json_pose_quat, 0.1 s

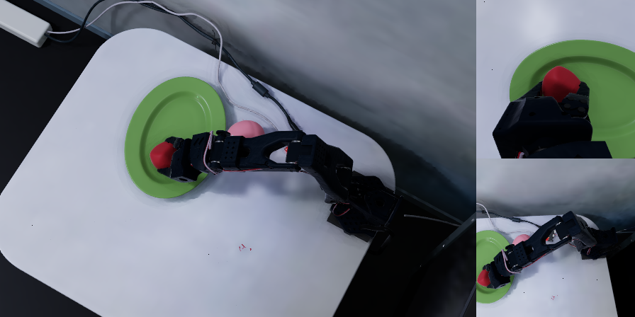R 314 96 28, 62 19 -76, 31 -95 1, 44. Camera -6 416 1382, 15 -27 -95, -88 -48 0
{"arm": {"position": [0.314, 0.096, 0.028], "rotation": [0.050, -0.927, -0.146, -0.342], "gripper": 0.044}}

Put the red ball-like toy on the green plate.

{"arm": {"position": [0.312, 0.099, 0.025], "rotation": [0.050, -0.927, -0.146, -0.341], "gripper": 0.065}}
